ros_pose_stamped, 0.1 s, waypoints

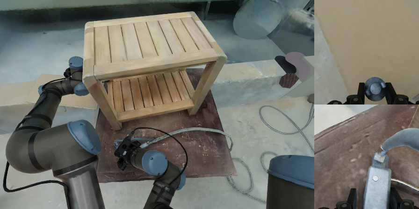R 444 186 21, 32 51 -79, 83 -56 -2, 49. L 890 503 -44, 14 33 -93, 80 -59 -9, 32. Camera 278 43 753, 51 -5 -86, -7 -100 2
right_pose: {position: {x: 0.4441, y: 0.1857, z: 0.0208}, orientation: {x: -0.839, y: -0.440, z: -0.278, w: 0.160}}
right_gripper: {position: 0.0492}
left_pose: {position: {x: 0.8898, y: 0.5027, z: -0.0437}, orientation: {x: -0.881, y: -0.436, z: -0.137, w: 0.119}}
left_gripper: {position: 0.0319}

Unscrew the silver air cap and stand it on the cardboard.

right_pose: {position: {x: 0.4317, y: 0.1657, z: 0.0524}, orientation: {x: -0.839, y: -0.441, z: -0.278, w: 0.159}}
right_gripper: {position: 0.0487}
left_pose: {position: {x: 0.9410, y: 0.5276, z: -0.0762}, orientation: {x: -0.896, y: -0.375, z: -0.217, w: 0.101}}
left_gripper: {position: 0.0004}
